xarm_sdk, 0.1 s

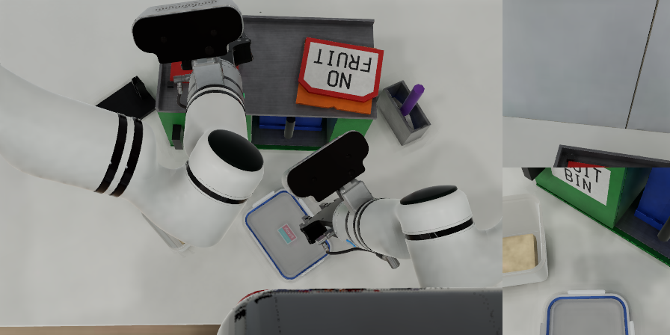R 277 -55 54, 28 19 -94, 56 -83 0, 27. L 479 84 199, 80 4 -60, 10 -99 6, 35. Camera 101 44 791, 32 -1 -95, -2 -100 0
right.set_servo_cartesian([276.8, -55.0, 54.4, 179.7, -19.7, 34.4])
right.set_gripper_position(390)
left.set_servo_cartesian([479.1, 84.2, 199.0, 174.7, -52.6, 9.7])
left.set_gripper_position(497)

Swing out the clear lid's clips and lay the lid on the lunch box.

right.set_servo_cartesian([277.4, -54.5, 52.8, 179.6, -19.8, 34.4])
right.set_gripper_position(376)
left.set_servo_cartesian([478.9, 84.8, 198.1, 174.7, -52.4, 9.7])
left.set_gripper_position(494)
